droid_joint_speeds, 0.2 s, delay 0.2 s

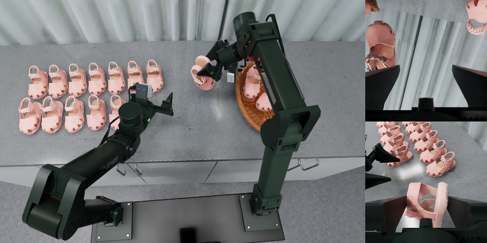R joints 5 118 120 -71 -42 130, 446 -83 234, 19 69 -70, 92 -38 -13, 63. L joints -23 85 33 38 7 -13, 388 67 170, 85 -48 -23, 43 87 -26, 83. Camera -23 17 823, 41 -3 -91, -7 -100 0

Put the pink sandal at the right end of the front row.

[0.08, -0.05, -0.24, 0.41, -0.16, 0.53, 0.31, -0.15, 0.26, -0.08, 0.65, -0.11, 0.01, 0.00]
